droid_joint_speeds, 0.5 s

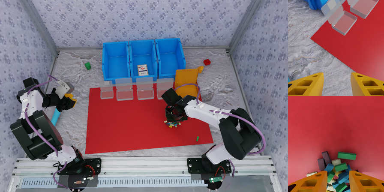R joints 36 85 47 -39 6 33, 235 -153 35, 24 4 -97, 6 -100 -2, 26. L joints 30 85 59 -54 44 76, 297 352 130, 46 -53 -71, -75 -66 1, 33. Camera -169 -5 950, 50 0 -86, -1 -100 -1

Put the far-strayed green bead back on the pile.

[-0.01, -0.04, 0.04, -0.08, 0.00, -0.01, 0.73, 0.00, 0.00, 0.00, 0.00, 0.00, 0.00, 0.65]
